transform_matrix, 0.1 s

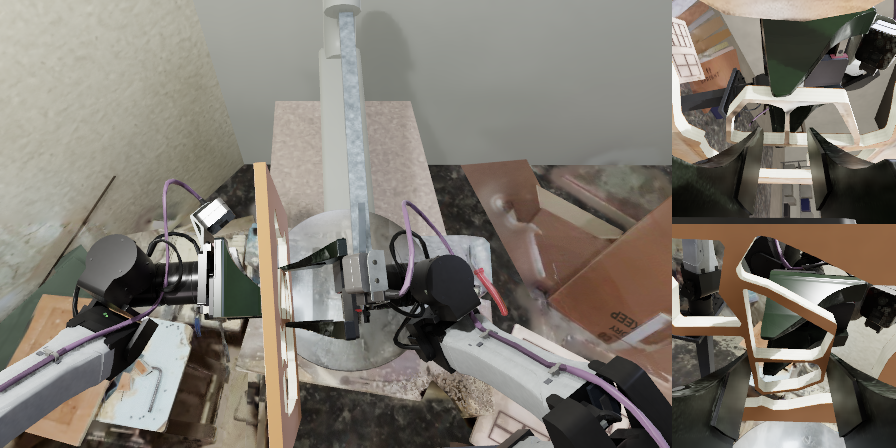R 229 4 621, -10 98 15, 97 6 25, 68. L 219 23 616, 2 -100 0, -22 -1 98, 41. Camera 51 -49 1184, 45 -2 -89, -4 -100 1
right matrix: -0.239 0.966 -0.102 0.229 -0.170 0.062 0.983 0.004 0.956 0.253 0.150 0.621; gripper: 0.068
left matrix: 0.975 -0.222 0.016 0.219 0.015 -0.007 -1.000 0.023 0.222 0.975 -0.003 0.616; gripper: 0.041

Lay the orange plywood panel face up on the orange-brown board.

right gripper: 0.027
left matrix: 0.967 -0.251 0.042 0.229 0.044 0.004 -0.999 0.019 0.250 0.968 0.015 0.623; gripper: 0.040
